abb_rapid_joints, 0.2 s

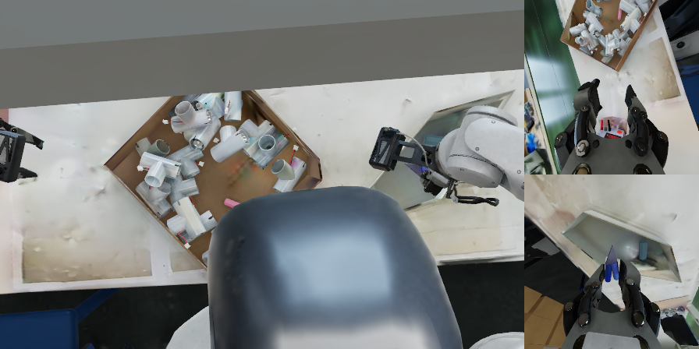R joints 9 -21 -29 -117 -21 -11 61, 315 -279 116, 4 7 -100, 90 -43 1, 25. L joints -46 -31 82 -78 84 -27 64, 369 383 234, 0 -67 -74, -91 30 -28, 42. Camera 126 32 1257, 18 -1 -98, -8 -100 0
T_ROB_R: MoveAbsJ [9.0,-20.8,-29.1,-116.7,-21.0,-10.8,60.6], vmax, fine, tool0;
T_ROB_R: g_MoveTo 24.7;
T_ROB_L: MoveAbsJ [-46.1,-30.6,82.3,-77.7,83.6,-27.2,64.4], vmax, fine, tool0;
T_ROB_L: g_MoveTo 41.7;

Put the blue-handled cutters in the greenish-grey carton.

T_ROB_R: MoveAbsJ [7.5,-21.9,-29.5,-115.1,-22.3,-10.6,58.7], vmax, fine, tool0;
T_ROB_R: g_MoveTo 0.0;
T_ROB_L: g_MoveTo 42.0;
